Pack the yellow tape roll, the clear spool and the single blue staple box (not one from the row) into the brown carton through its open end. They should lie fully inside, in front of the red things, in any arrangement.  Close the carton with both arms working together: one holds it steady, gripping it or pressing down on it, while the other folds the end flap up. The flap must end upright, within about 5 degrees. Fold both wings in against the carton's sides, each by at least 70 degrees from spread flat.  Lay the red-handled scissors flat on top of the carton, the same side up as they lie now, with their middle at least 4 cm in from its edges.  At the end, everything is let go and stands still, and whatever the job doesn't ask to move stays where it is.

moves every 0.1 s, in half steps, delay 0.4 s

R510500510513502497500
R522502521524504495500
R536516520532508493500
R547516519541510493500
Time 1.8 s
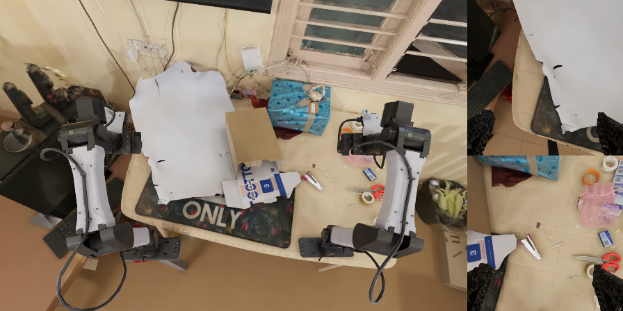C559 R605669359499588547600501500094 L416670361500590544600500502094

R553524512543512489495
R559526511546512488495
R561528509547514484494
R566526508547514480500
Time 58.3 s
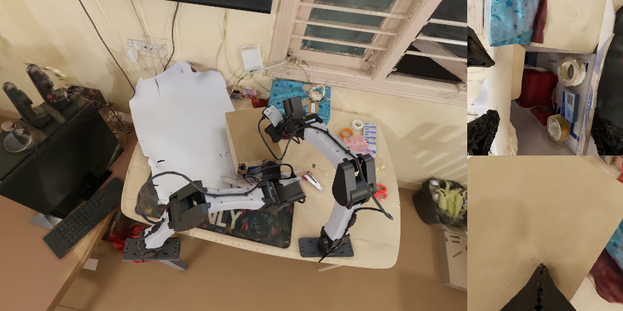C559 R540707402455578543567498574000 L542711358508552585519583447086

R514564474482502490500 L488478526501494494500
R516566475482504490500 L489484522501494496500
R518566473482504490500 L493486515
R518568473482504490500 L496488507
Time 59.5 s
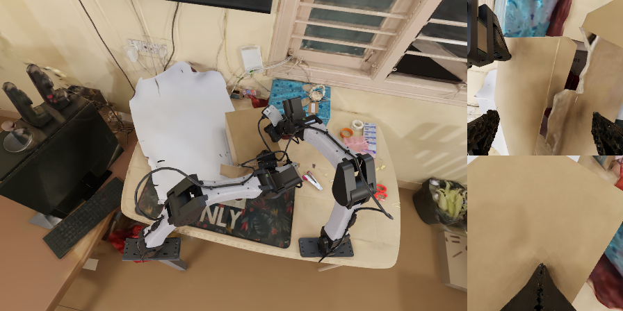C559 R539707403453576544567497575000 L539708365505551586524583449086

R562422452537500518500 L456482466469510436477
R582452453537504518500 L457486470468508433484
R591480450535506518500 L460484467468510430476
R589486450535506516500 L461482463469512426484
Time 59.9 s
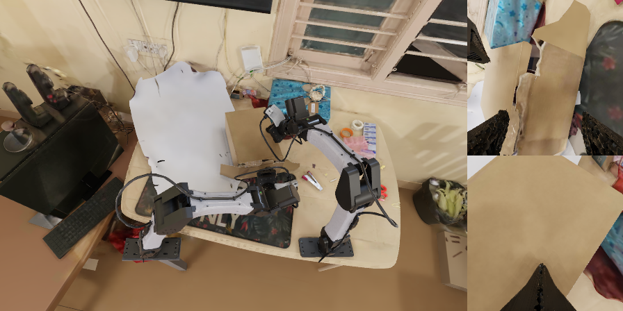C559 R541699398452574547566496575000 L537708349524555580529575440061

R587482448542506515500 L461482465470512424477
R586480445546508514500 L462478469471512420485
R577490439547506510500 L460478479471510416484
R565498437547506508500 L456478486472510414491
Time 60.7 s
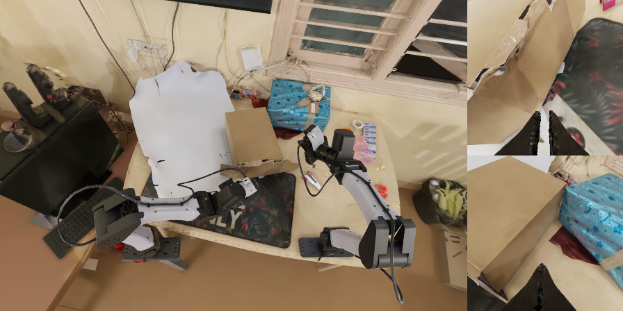C559 R570697380450549572576484563000 L513716346549556566556537426008

R487584440503488503500 L479512514486500462500
R477604458480486506500 L489512504488502471500
R471576494474484507500 L502496498494504480500
R470556516474484505500 L510484500499504487500
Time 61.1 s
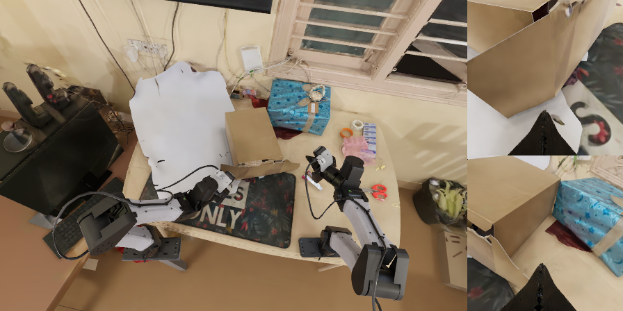C559 R577706368451536579578477558000 L498723353555552566571513431000

R471526518485486503500 L513482495500506490500
R478496526498490502500 L514482493500506490500
R492488519502496502500 L516482493500508490500
R500494508499502504500 L516482493500508490500
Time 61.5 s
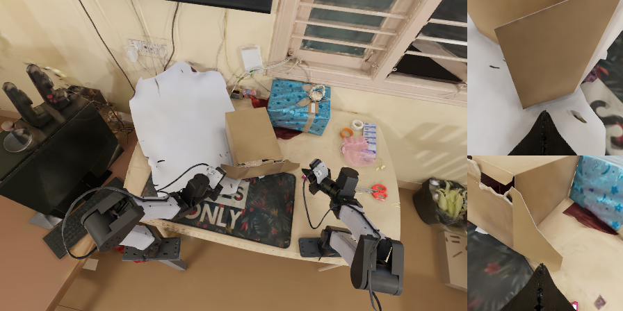C559 R575721362446543572575486565000 L493727357555552566576504435000

R501492504 L516482493500508490500
R502490502 L516480491500508490500
R502490502 L516482491500508490500
R502490502 L516482491500508490500
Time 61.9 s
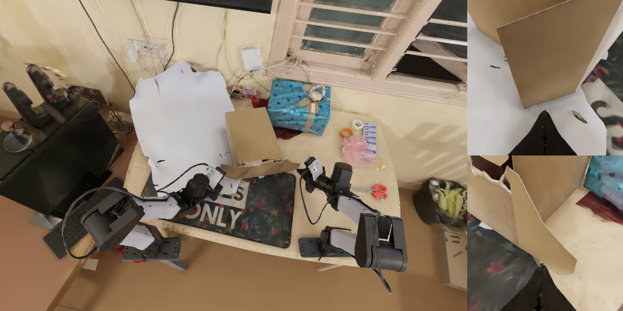C559 R572725365442547567572492569000 L493727357554552566576504435000

R500490502 L516482491500508490500
R498490502 L516482491500508490500
R498490502 L516482491500508490500
R500490502 L516482493500506490500
R500490502 L513482495502506490500
R500490502 L511482496502504492500
R500490502 L509482498502504492500
R502492502 L508482500504502493500
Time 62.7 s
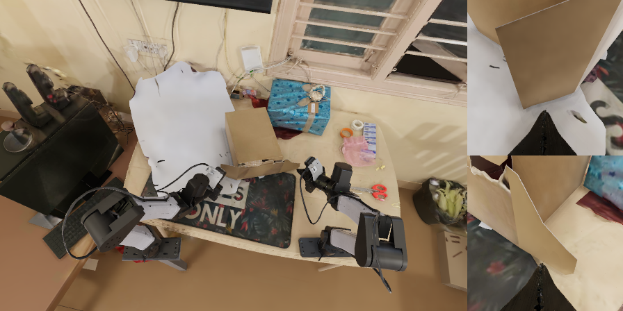C559 R572725365442547567572492569000 L493727357555552566575503434000

R500492502 L508482500504502493500
R500490502 L506482499504502493500
R500490502 L506482499504502493500
R500492502 L508482500504502493500
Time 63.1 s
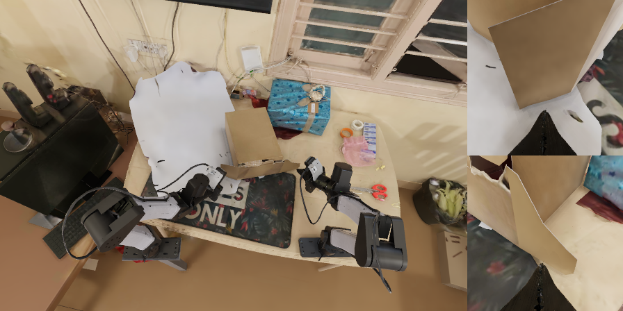C559 R572725365442547567572492569000 L494727357556552564574502433000

R500490502 L506482499504502493500
R500490502 L506482499504502493500
R500492502 L506482499504502493500
R494494511498498502500 L508482508504500493500
R488498518495496503500 L511480515504500493500
R486504536491494502500 L516480530503496495500
R480510545487492503500 L520484541503494495500
R478506553489490504500 L521494546500494498500
R474500554493490503500 L516500547500494500500
R467498546495490503500 L517500545
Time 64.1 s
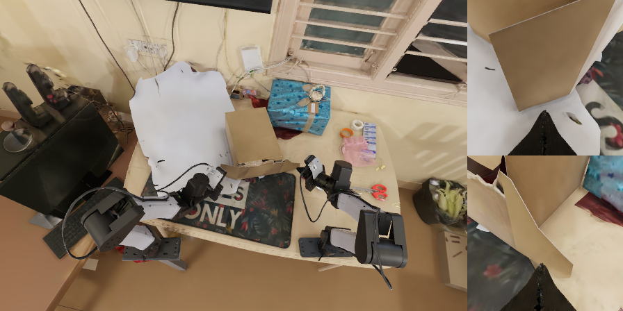C559 R572725367441548566572493569000 L494726358557551565574501433000

R461500538496488501500 L520500541500496498500
R458500532496488501500 L523504534
R457500527498488502500 L526504528
R457502517496488501500 L532502521
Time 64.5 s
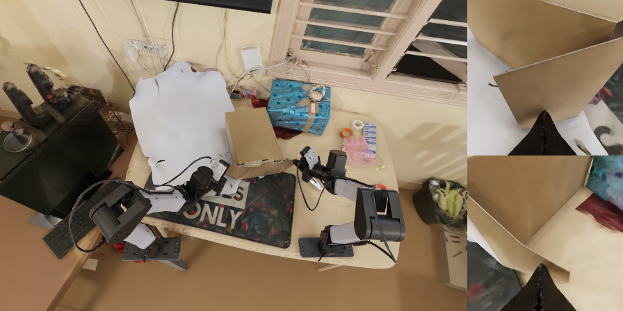C559 R569726376438550560568497573000 L498724365556549567577501436000

R459504511496488501500 L536500514500504498500
R463504508496490501500 L530500511
R467506503496490501500 L524502511
R484506500496496501500 L515506505
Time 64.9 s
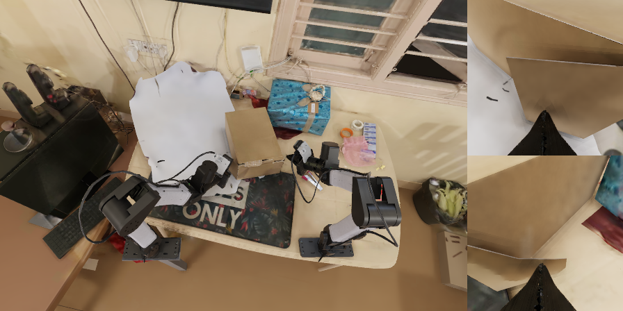C559 R563725382434550556563497578000 L501725370555550567577501437000

R496506501 L507508504500500500500
R511504486496504501500 L488510487
R523504472496508501500 L473508474
R537500463498512502500 L442522446492500508500
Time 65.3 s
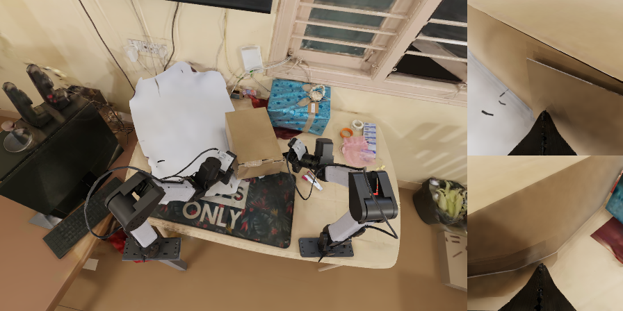C559 R558725384431550552559496581000 L504724373555548568577501437000

R551494456500516502500 L418530425486500515500
R547490465502516502500 L416508418487500513500
R535494471500512502500 L418502418487500513500
R518500485498506502500 L427492422490502510500
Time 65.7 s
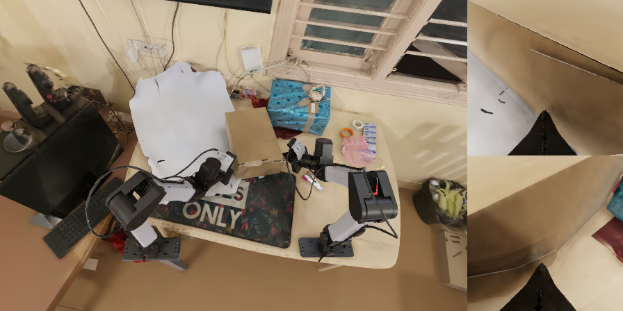C559 R558725383431550553559497581000 L503725372555550567577501437000

R509502496 L437490425492504508500
R503504497 L447492435494504507500
R503504497 L455494445497502505500
R503504497 L464504459497502505500
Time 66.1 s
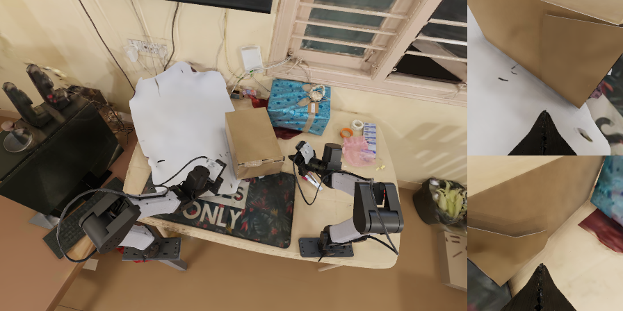C559 R565723380435548559565494576000 L492721361554551567577501437000

R503504497 L470512467495502505500
R503504497 L487510485497500503500
R503504497 L498504498500500502500
R503504497 L500508498
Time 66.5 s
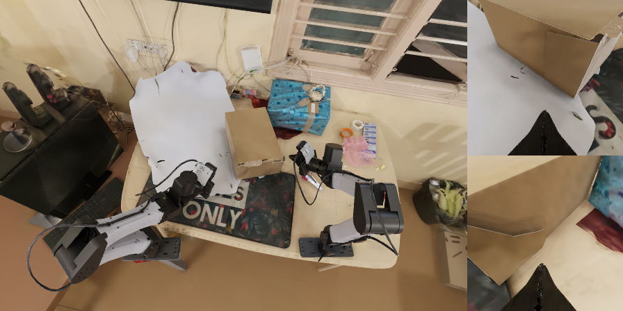C559 R566723380436548559565494575000 L486712355556547569577501437000

R501504496 L500508498
R501504496 L500506498
R501502496 L500506498
R501502496 L500506498
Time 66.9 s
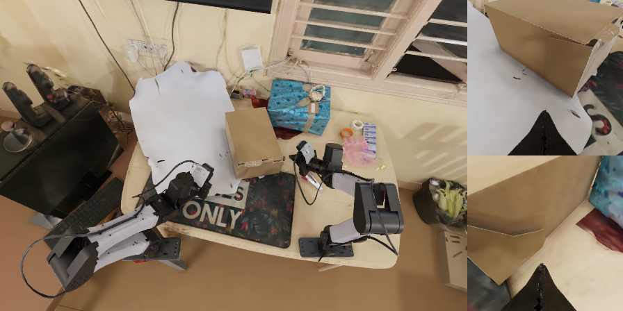C559 R566723380436548559565494575000 L484710353556545569577501437000

R499502496 L500506498
L500506498
L500506498
L502504498
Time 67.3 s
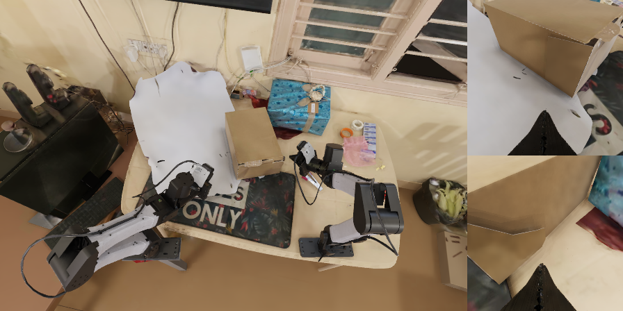C559 R566723380436549559566495575000 L484710353556545569577501437000

L502504498
hold
hold
hold
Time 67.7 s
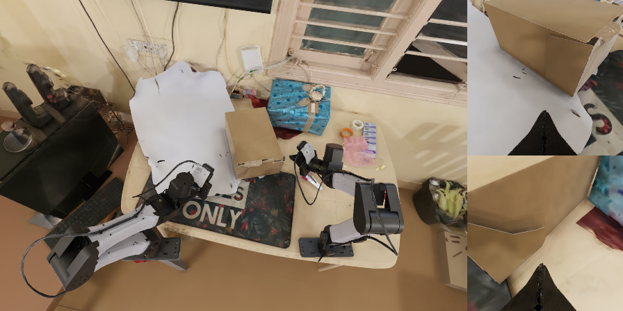C559 R566723380436549559566495575000 L484711353556546569577501436000

hold
hold
hold
R525508489488522499500
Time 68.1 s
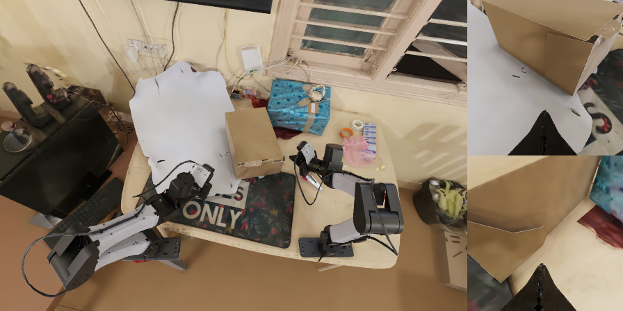C559 R566723380436549559566496575000 L484711353556546569577501436000

R550520478473544500500
R589516466464576506500
R620520457457600511500
R644516452457618519514
R656510451460628524506
R665506457463634529505
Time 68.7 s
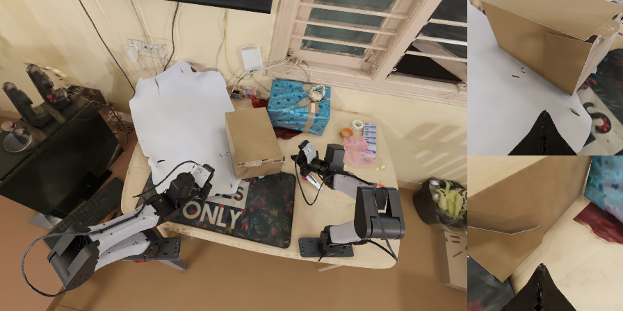C559 R569721379440550562573501569000 L485711353556546568577501436000

R668504461466638531500
R669528458462638533513
R672534456460640532510
R670530445466642525515
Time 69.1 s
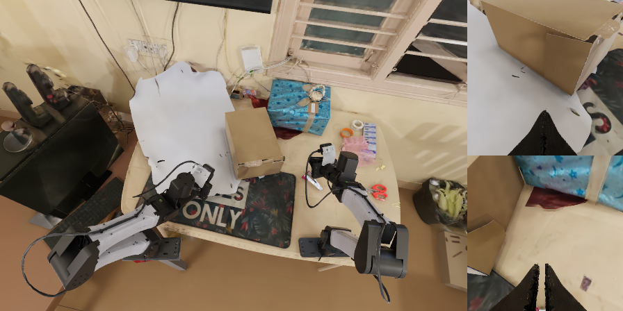C559 R588716374472555579596516523007 L485711353556546568577501436000

R665532432469644522510
R657530412471644512516
R655524399472646504511
R640522396472634496515
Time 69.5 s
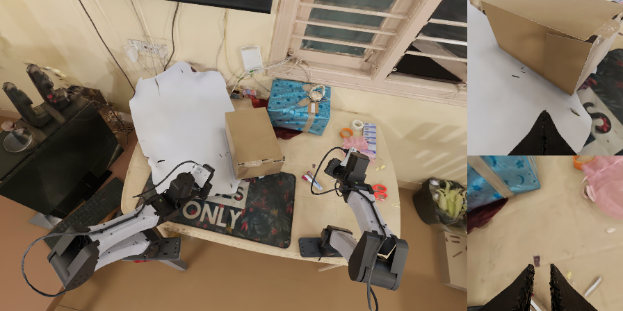C559 R611718369511568573585532458020 L485711353556546568577501436000

R628522395472622490509
R599534413469590491508
R578544433467564493500
R552542450468538495500
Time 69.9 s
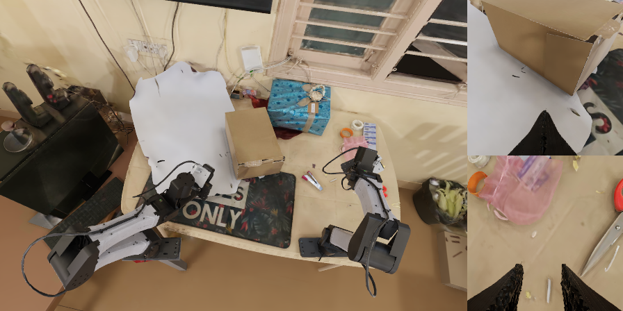C559 R632721360542579544536530412040 L484711353556546569577501436000

R535536463470524495500
R522520476483512494500
R517510489491506494500
R515504487491506494500
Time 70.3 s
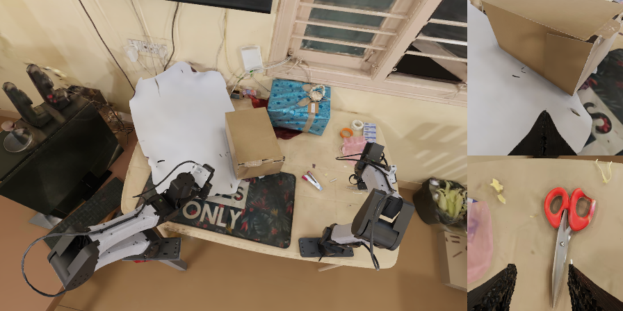C559 R645727352553584514495519402050 L484711353556546569577501436000

R514506485491506494500
R514506485491506494500
R514506485491504494500
R514506485489504494500
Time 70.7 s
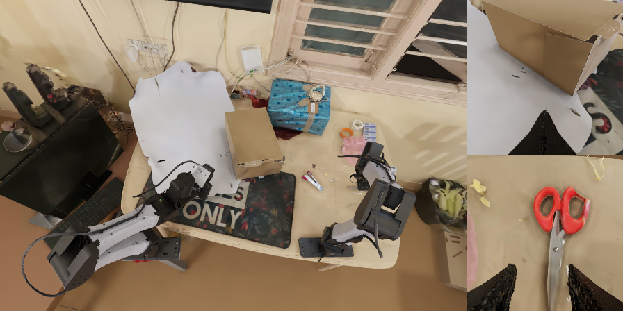C559 R647730351552585508491515402050 L484711353556546569577501436000

R514506485489504494500
R512506484489504494500
R512506484489504494500
R514506485491504494500
R512506484489504494500
R512506484489504494500
R514506485489504494500
R512506484489504494500
R518516483487506495500
R523526480484508498500
R530540476477510501500
R535548473475512503500
R535552473475512503500
R533554470475512503500
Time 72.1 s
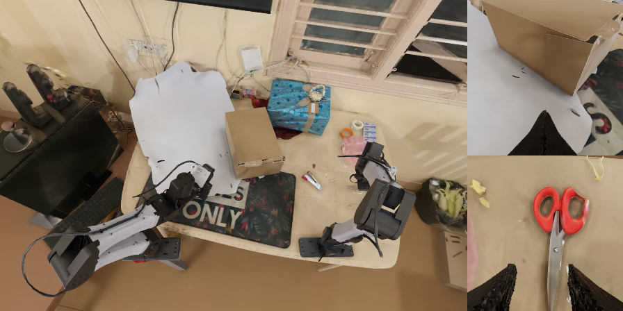C559 R647731351551586507490514402050 L484711353556546569577501436000

R528544474477510501500
R526534477482508500500
R520520482486506497500
R516512483489504495500
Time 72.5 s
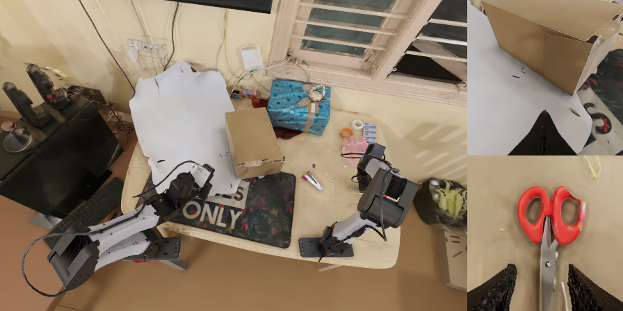C559 R651738349547588497484506401050 L484711353556546569577501436000

R510512482489502495495
R510512482489502495495
R510512482489502495490
R510512482489502495490
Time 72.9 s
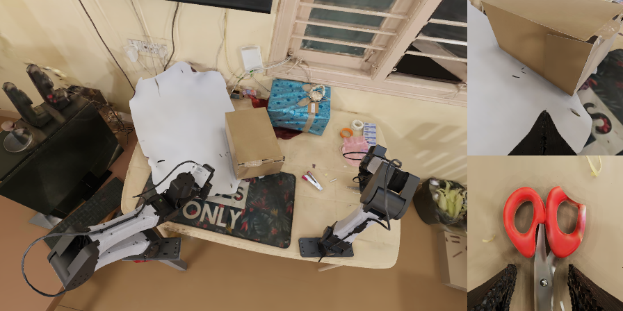C559 R653742348545589492481501402050 L484711353556546569577501436000

R510512482489502495490
R510512482489502495490
R508512483489502495490
R505510485490502498490
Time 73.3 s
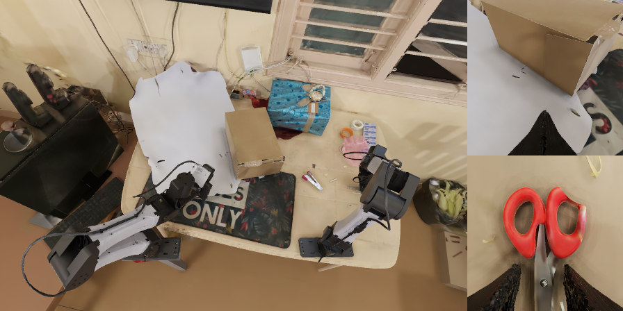C559 R653742348545589492481501402038 L484711353556546569577501436000

R501510486492502500490
R499510485492500500490
R497510485492500500490
R497510485492500500495
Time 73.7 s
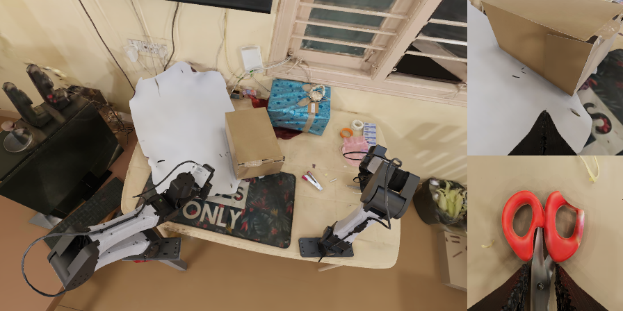C559 R654742348547588491480500402025 L484711353556546569577501436000

R498510483491500502495
R498510483491500502495
R497510485491500502505
R497510485492502500500
